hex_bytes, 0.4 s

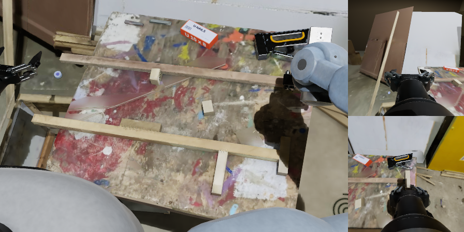R 217 808 492, 9 90 43, 98 0 -21, 22. L -467 698 585, 19 28 94, 98 2 -20, 103. Camera 850, -10 88 47, 99 12 0

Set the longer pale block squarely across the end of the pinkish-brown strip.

7FA7FE818800800800FFF800800800800800800000
